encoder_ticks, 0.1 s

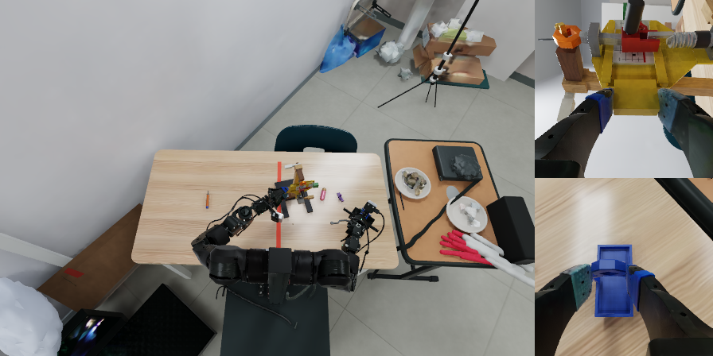R joints 2 20 14 71 24 -15 -27, 322 -388 83, 62 -44 -65, -58 -82 0, 26. L joints -28 -32 58 79 48 17 -16, 351 -30 225, 57 -82 0, -3 -2 -100, 34. Camera -160 24 1328, 46 2 -89, 4 -100 0
2070,2278,2207,2857,2320,1874,1742,26,1734,1684,2704,2952,2592,2241,1867,34

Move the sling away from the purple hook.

2085,2313,2232,2805,2348,1925,1756,0,1734,1684,2704,2952,2592,2241,1867,0
